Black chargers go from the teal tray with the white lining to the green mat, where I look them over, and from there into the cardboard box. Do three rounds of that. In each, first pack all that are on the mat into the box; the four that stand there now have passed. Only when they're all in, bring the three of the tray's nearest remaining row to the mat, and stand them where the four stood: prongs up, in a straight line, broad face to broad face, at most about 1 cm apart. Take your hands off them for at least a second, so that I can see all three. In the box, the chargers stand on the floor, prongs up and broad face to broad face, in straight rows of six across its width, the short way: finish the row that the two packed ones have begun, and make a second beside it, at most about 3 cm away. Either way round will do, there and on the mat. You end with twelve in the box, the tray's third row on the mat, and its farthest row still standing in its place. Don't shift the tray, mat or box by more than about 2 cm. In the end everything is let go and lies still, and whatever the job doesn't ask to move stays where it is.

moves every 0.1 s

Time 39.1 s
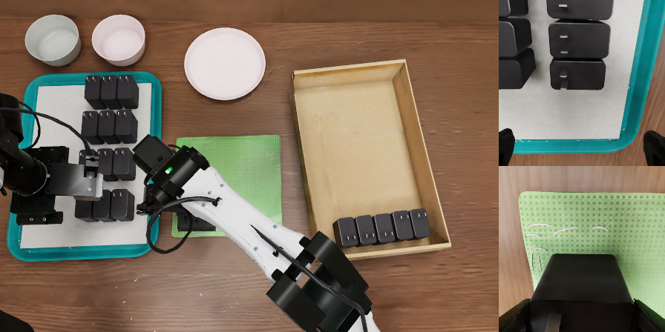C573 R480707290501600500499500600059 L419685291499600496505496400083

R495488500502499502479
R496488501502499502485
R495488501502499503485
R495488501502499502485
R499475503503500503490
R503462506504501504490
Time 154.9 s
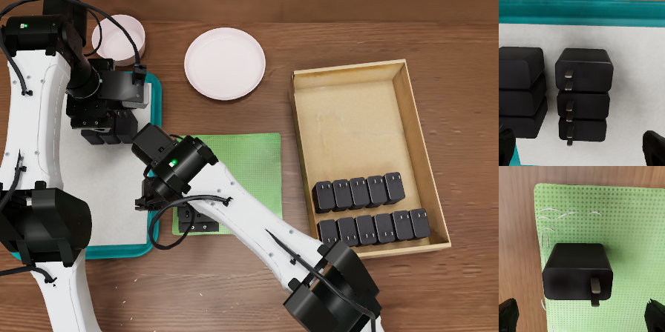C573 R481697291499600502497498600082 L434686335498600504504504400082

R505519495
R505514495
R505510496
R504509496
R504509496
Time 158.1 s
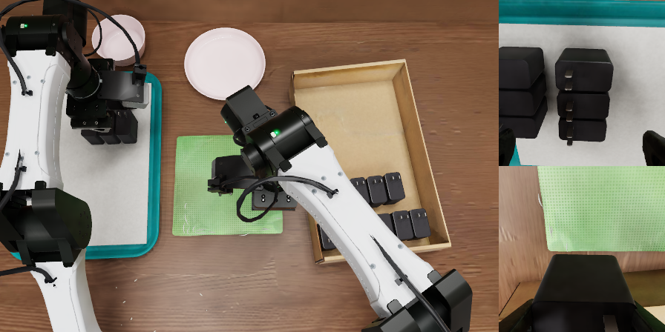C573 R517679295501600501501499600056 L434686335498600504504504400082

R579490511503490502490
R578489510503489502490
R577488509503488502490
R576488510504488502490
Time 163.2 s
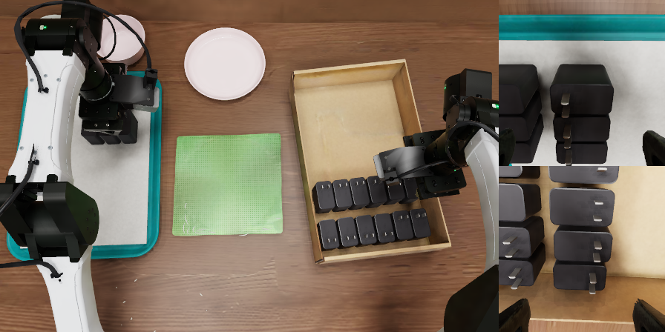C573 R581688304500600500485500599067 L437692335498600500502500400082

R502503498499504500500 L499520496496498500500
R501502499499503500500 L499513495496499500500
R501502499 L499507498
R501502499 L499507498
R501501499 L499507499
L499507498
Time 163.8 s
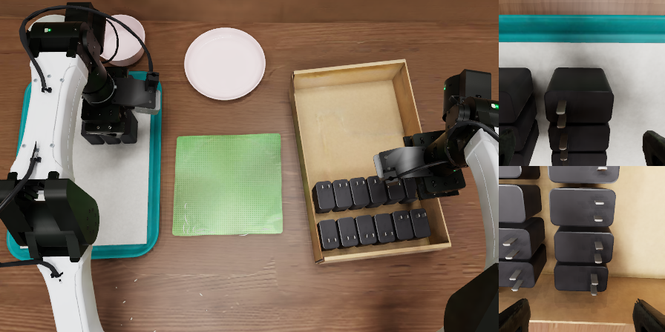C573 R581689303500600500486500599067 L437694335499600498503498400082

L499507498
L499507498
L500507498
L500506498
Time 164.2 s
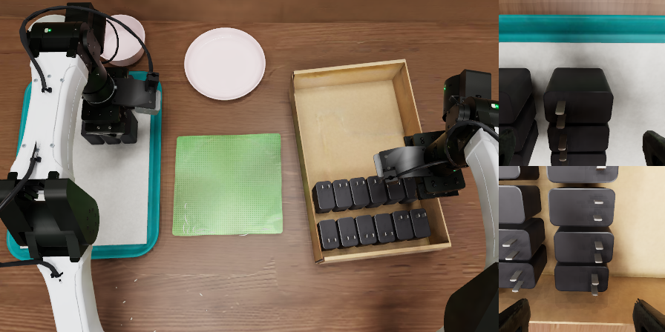C573 R581689303500600500488500599067 L437694335499600498503498400082

L500506499
L499505499
L499503500
hold
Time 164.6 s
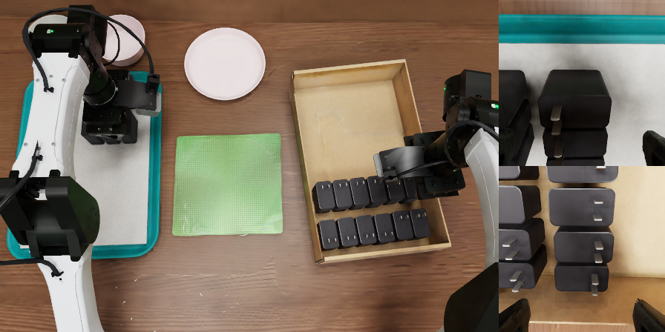C573 R581689303500600500488500599067 L437696334499600496503496400082

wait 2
L500498501
L500498501
L500498501
L500498501
L500498501
L500498501
L500498501
L500498501
L500498501
hold
L500498501
L500493502503499500490
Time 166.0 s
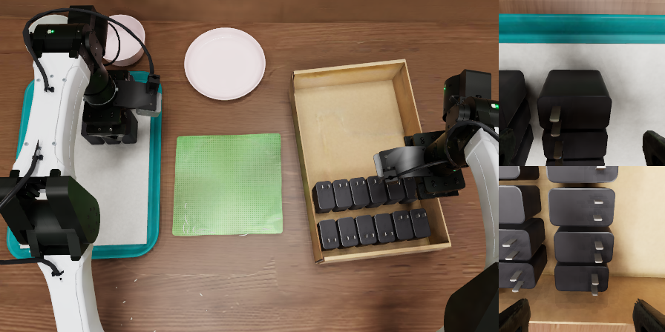C573 R581689303500600500488500599067 L437696334498600496503496400080

L500487503505498500490
L500491502505498500495
L500496498503499500500
L500493497
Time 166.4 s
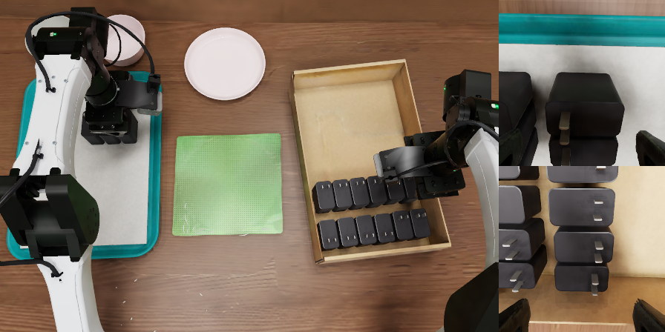C573 R581689303500600500488500599067 L437698336498600499504499400073

L500489496
L500486498
L500486498
L501485498
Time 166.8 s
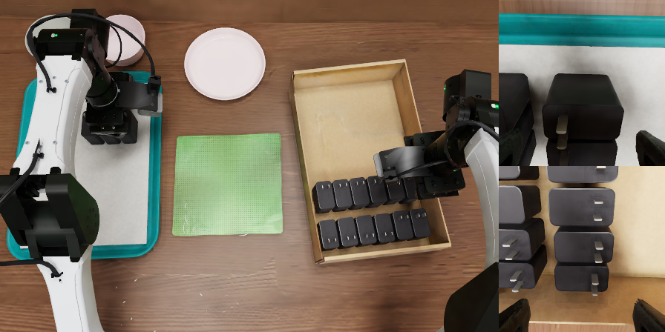C573 R581689303500600500488500599067 L437699335498600498504498400073

L501485498
L500490498
L500498499
L500519498498500500500
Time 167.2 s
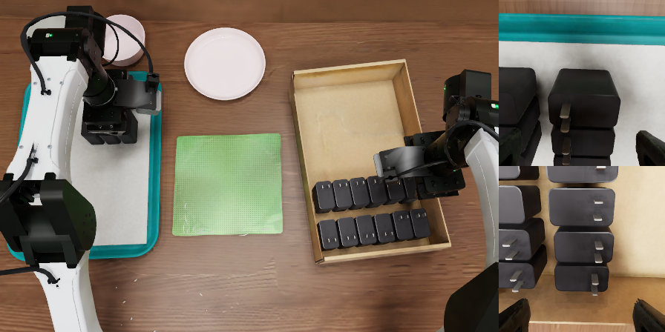C573 R581689303500600500488500599067 L437696336498600502504502400073

L500537496494500500500
L500536494494500500500
L500533494494500500500
L500528493494500500500
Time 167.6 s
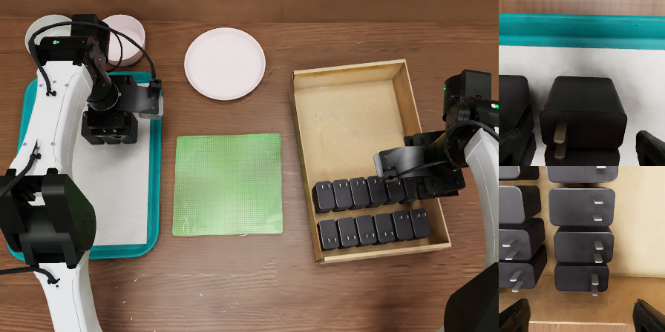C573 R581689303500600500488500599067 L437701335498600501504501400073

L500522495494500500500
L500520496495500500500
L500519496495500500500
L500519496495500500500
L500519496495500500500
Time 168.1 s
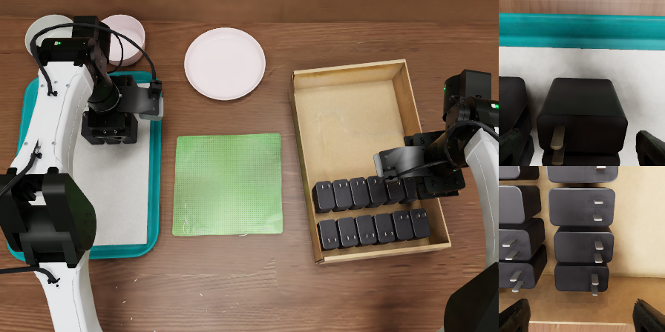C573 R581689303500600500488500599067 L437702335498600500504500400073

L500517496495500500500
L500512498497500500500
L500504500
hold
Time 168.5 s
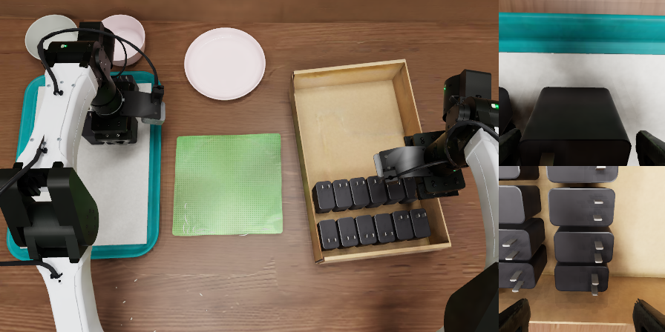C573 R581689303500600500488500599067 L437707334498600497504497400073

L500498501
L500498500
L500498501
L500498501
hold
L500498501
L500498501
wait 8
L498492503502499500467
L496486505504499500467
L497486506504499500484
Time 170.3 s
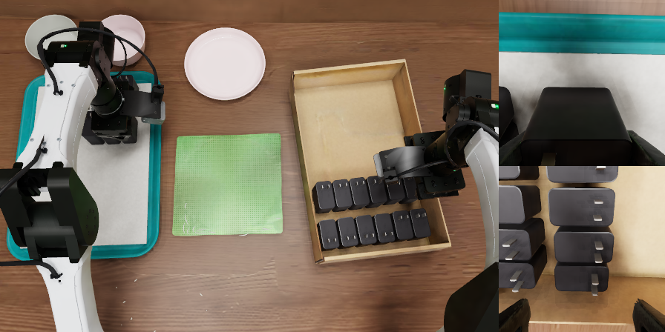C573 R581689303500600500488500599067 L437706334498600497505497400056

L498487505504499500485
L498487505504499500485
L498488504503500500485
L506482497
L514476492501501500490
L531466481502501500490
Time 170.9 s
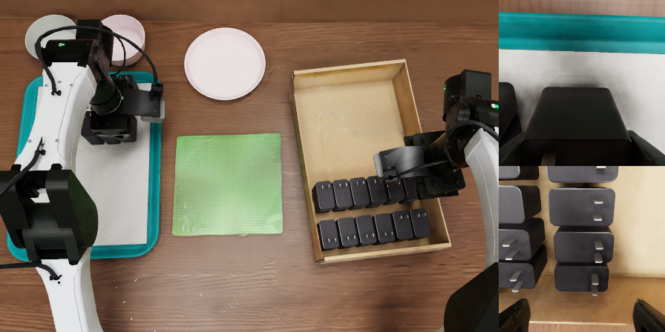C573 R581689303500600500488500599067 L438704334498600498506498400056

L546461473
L563466463503501499490
L569474458503500499490
L570486452
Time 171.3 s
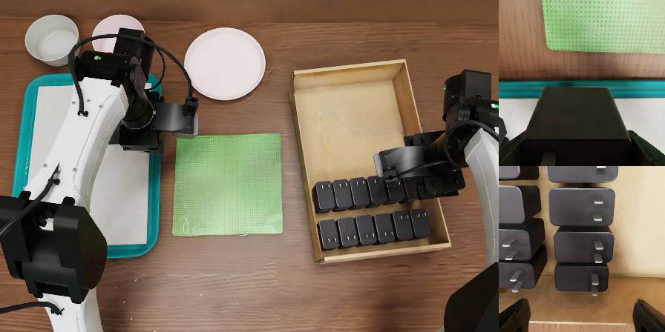C573 R581689303500600500488500599067 L455694324498600500502500400056

L568493451501497498490
L567498450500496498490
L567499449499495499490
L565499452499495499490
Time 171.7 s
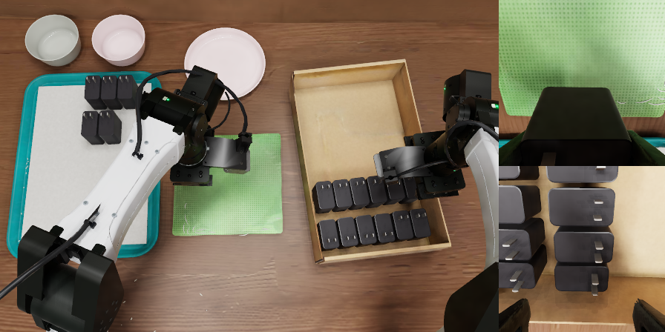C573 R581689303500600500488500599067 L482692306499600500499500400056

L562500454500495499490
L548512461499495500490
L536524467497494501490
L519526478496495502490
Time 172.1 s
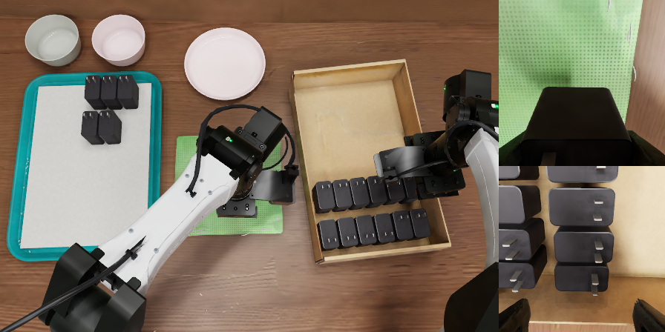C573 R581689303500600500488500599067 L499695294500600501500501400056

L507526486496495503490
L500523491496497503490
L497521492496498503490
L496517492496499503490
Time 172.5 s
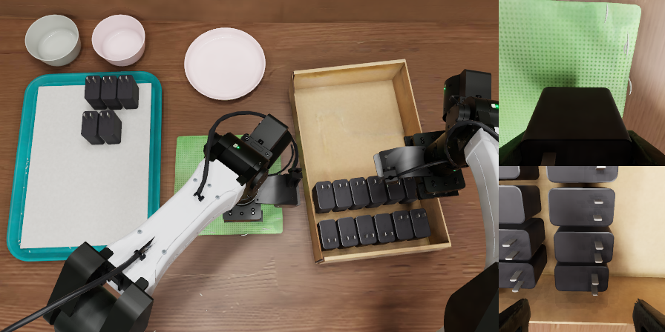C573 R581689303500600500488500599067 L501698293500600501504501400056

L497515493496500503490
L497515493496500503490
L497514493496501503490
L497513493497501502490
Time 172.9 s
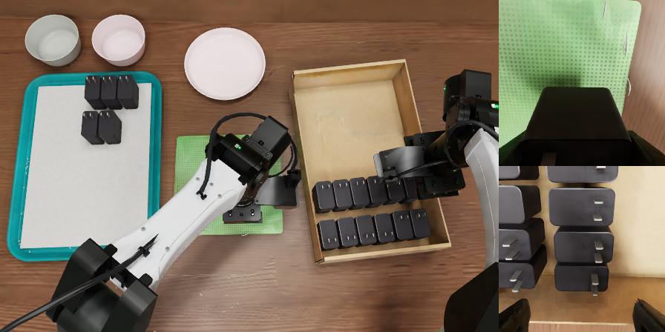C573 R581689303500600500488500599067 L500700292498600498504499400056

L499507496
L500503498
hold
hold
L500509500
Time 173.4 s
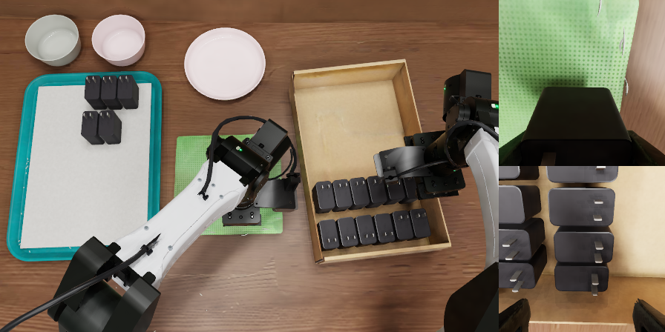C573 R581689303500600500488500599067 L500701291498600498504498400056

L500517500
L499519498
L498517497
L499509498
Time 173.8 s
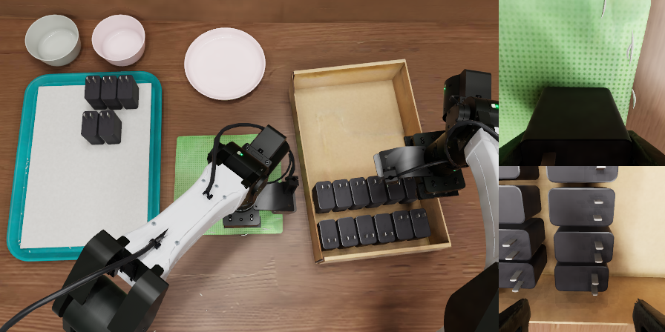C573 R581689303500600500488500599067 L500707291497600498504498400056

L500504500
hold
hold
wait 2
L503490504502500498528
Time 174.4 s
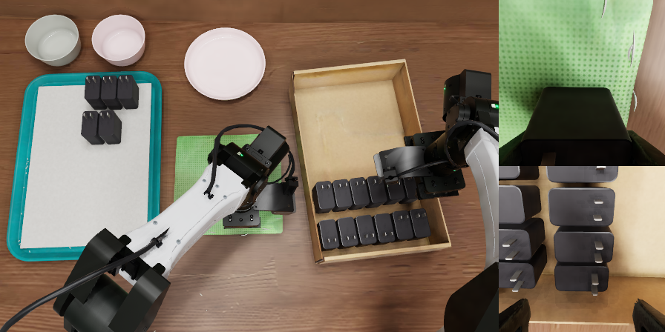C573 R581689303500600500488500599067 L500708291497600498504498400060

L506481508505500496528
L505469510505499496519
L503458511506499496500
L496434515506498496500
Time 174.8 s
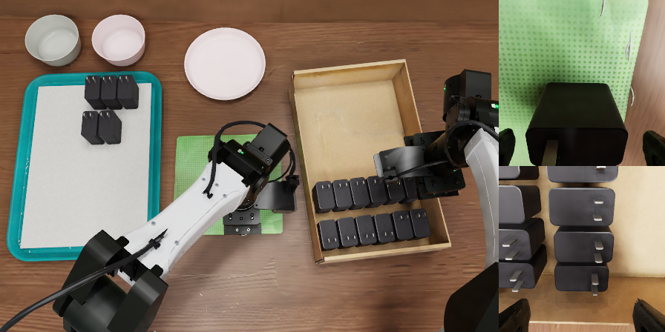C573 R581689303500600500488500599067 L499704291496600496504497400083

L488417517507497495500
L466426532509497495500
L444445545509498495500
L425476548504499498500
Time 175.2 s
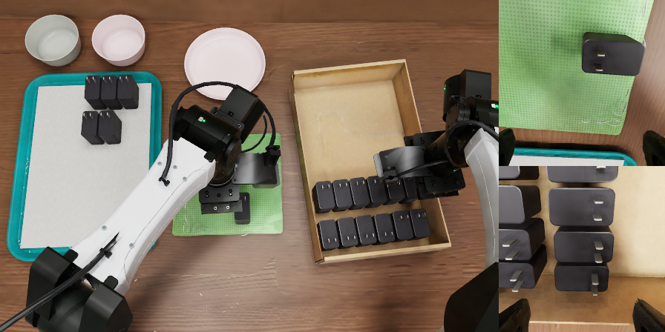C573 R581689303500600500488500599067 L487687300499600500510500400083

L421495546501501500500
L423499543500504501500
L424501543499505501500
L423498543500505500500
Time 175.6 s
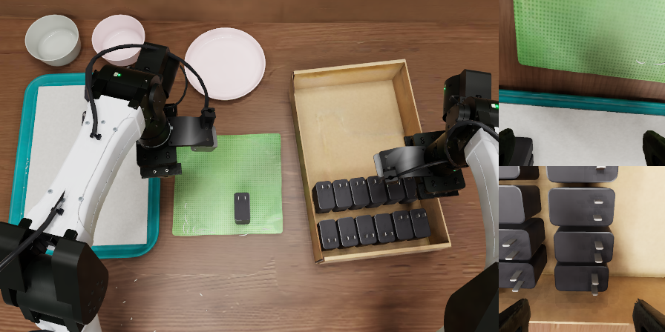C573 R581689303500600500488500599067 L461688315498600498513498401083

L422494544502505500500
L425493542502505500500
L428494540502505500500
L441503535503505500500
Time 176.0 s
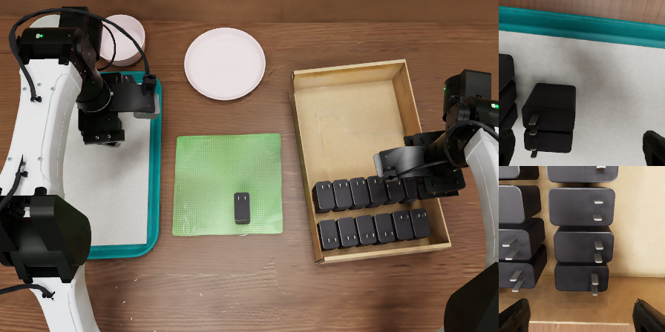C573 R581689303500600500488500599067 L436688329498600498513499401083

L451510530505504500500
L477512518503505500500
L497511511501506499500
L504508503499505499500
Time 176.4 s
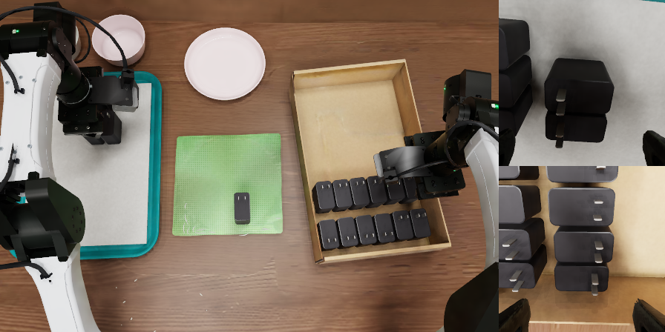C573 R581689303500600500488500599067 L427693334497600498510498401083

L505506500498503499500
L504503500
L503502500
hold
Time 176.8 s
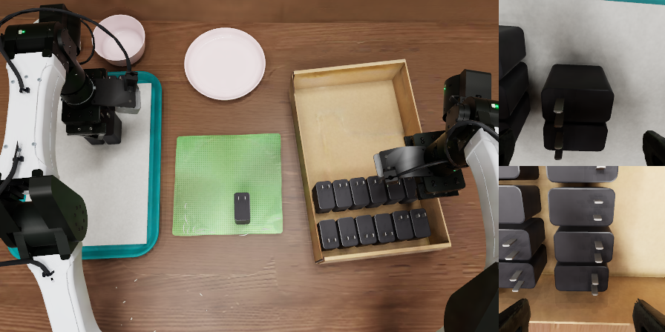C573 R581689303500600500488500599067 L428695334498600497509497400083

hold
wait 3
L502497502503502499493
L502495503505502499493
L503506500504502499500
